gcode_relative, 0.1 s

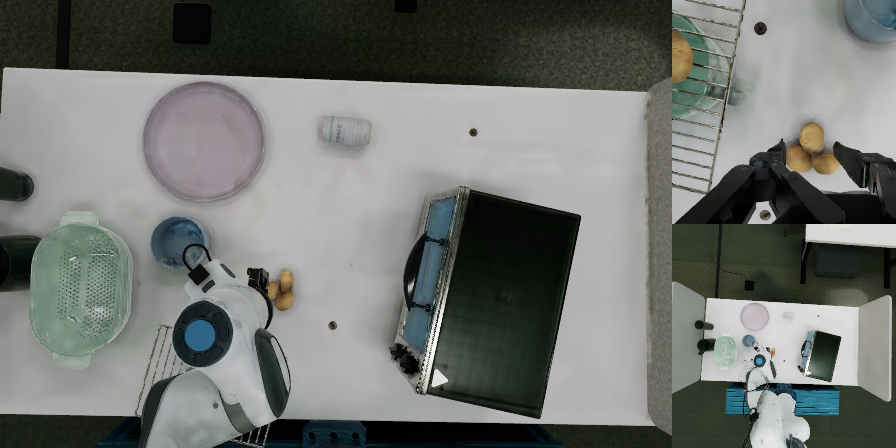R 382 150 77, -2 -1 -100, 100 -2 -2, 53. Camera 504 28 935, 4 -2 -100, 2 -100 3

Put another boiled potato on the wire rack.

G91 G1 X0.0 Y-0.5 Z-2.0 A0.0 B0.0 C0.2 S53.7
